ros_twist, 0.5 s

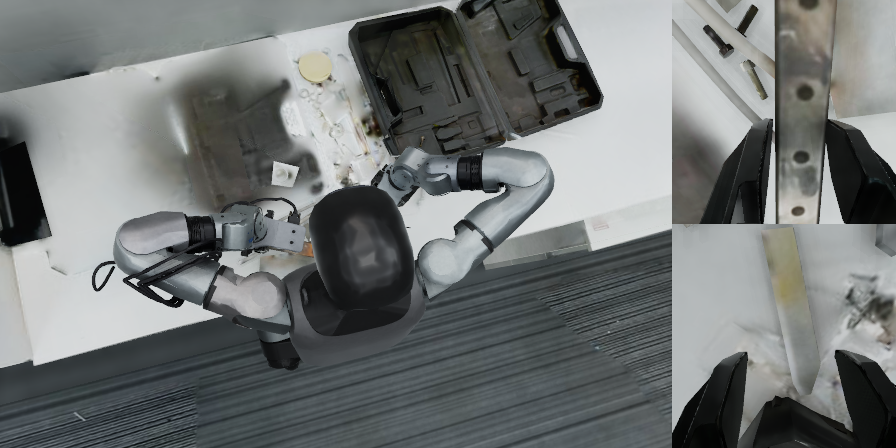R 178 -148 78, -6 6 -100, 78 63 -1, 47. L 132 108 54, -9 -19 -98, -93 38 1, 29. Camera 0 133 1023, 14 -17 -97, -20 -97 14

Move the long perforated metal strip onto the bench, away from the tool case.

right_twist: {linear: {x: 0.000, y: 0.000, z: 0.000}, angular: {x: 0.00, y: 0.00, z: 0.00}}
right_gripper: {position: 0.048}
left_twist: {linear: {x: 0.021, y: 0.138, z: 0.000}, angular: {x: 0.00, y: 0.00, z: -0.10}}
left_gripper: {position: 0.000}
